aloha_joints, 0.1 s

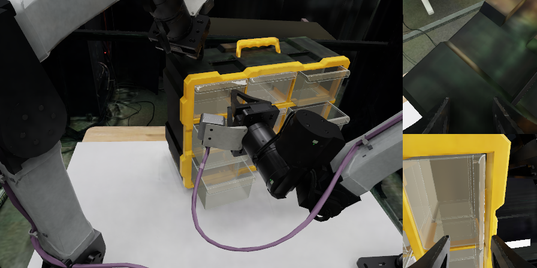R joints 77 95 40 71 61 -102, 227 29 271, 96 26 13, -12 -6 99, 35. L joints -31 88 101 -63 -1 0, 337 108 326, 55 -32 -77, -51 -86 0, 36. Camera -229 145 554, 78 -10 -61, -8 -100 5
[-0.549, 1.542, 1.764, -1.098, -0.012, -0.005, 0.40, 1.350, 1.663, 0.692, 1.244, 1.071, -1.787, 0.39]

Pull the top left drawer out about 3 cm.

[-0.549, 1.552, 1.754, -1.158, -0.005, 0.002, 0.40, 1.324, 1.686, 0.733, 1.223, 1.027, -1.796, 0.40]
